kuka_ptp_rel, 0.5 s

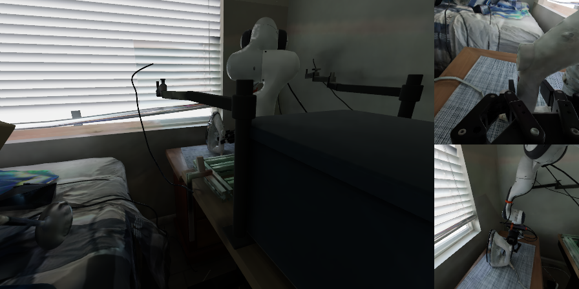R joints -36 53 2 -114 55 100 3, 409 -28 91, 4 96 -28, 99 0 14, 42. Camera -696 491 468, 87 -39 -31, -41 -91 0

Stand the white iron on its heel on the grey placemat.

PTP_REL {A1 -0.24, A2 0.00, A3 0.03, A4 0.13, A5 -0.17, A6 -0.05, A7 0.14}
GRIP(41.7)
